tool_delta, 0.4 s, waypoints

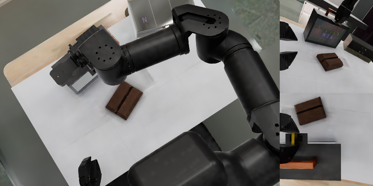R -143 1152 278, 1 100 0, -66 1 75, 28. L -161 1207 -34, -4 45 89, 57 74 -34, 25. Camera 1338, 0 99 16, 100 0 0

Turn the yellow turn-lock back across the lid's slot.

R500499501500500500514 L500500500500500500499
